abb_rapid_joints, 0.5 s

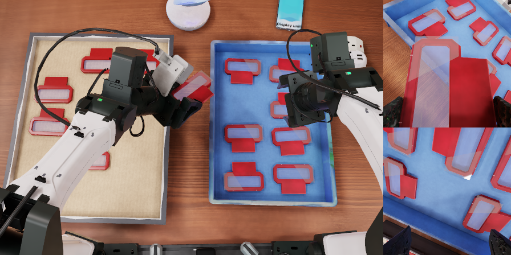R joints 6 91 65 -47 -14 84, 332 -182 124, 26 26 -93, -93 -19 -31, 64. L joints -20 89 54 -16 32 13, 338 38 146, 33 -68 -66, -74 -61 27, 70. Camera 35 22 888, 30 0 -95, -1 -100 -1
T_ROB_R: MoveAbsJ [5.7,90.6,64.8,-47.0,-13.6,83.9], vmax, fine, tool0;
T_ROB_R: g_MoveTo 63.6;
T_ROB_L: MoveAbsJ [-19.9,89.2,54.4,-16.1,32.2,13.0], vmax, fine, tool0;
T_ROB_L: g_MoveTo 70.0;

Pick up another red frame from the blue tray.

T_ROB_R: MoveAbsJ [-1.7,94.0,64.5,-56.1,-6.2,81.7], vmax, fine, tool0;
T_ROB_R: g_MoveTo 62.8;
T_ROB_L: MoveAbsJ [-21.8,81.1,46.4,-12.9,16.6,-2.2], vmax, fine, tool0;
T_ROB_L: g_MoveTo 54.6;
